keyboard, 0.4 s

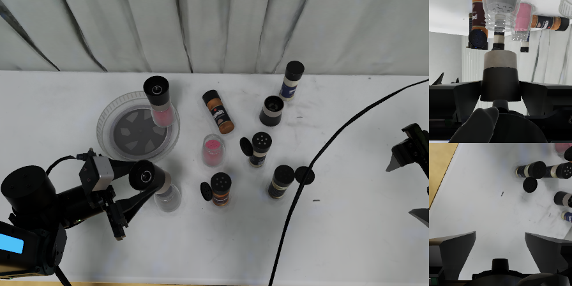R 279 471 150, -13 96 23, -45 -26 85, 68. L -125 559 202, 89 13 44, -45 6 89, 53. Camera 719, -1 90 44, 100 1 0

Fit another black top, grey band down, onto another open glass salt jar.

R> d8 f1 s4 l2 L> a2 f7 s1 i1 e1 j2 x21
